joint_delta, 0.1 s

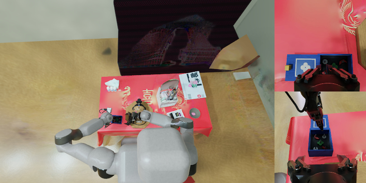R joints -22 71 -57 73 29 -17 -19, 372 176 65, 7 70 -71, 99 -11 0, 87. L joints 15 -31 61 -96 -104 27 -37, 391 292 63, 24 -2 -97, -10 -99 -1, 13. Camera 37 33 1491, 41 0 -91, -3 -100 -2

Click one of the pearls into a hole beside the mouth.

R493478507527505516505460 L502490503511504497506499
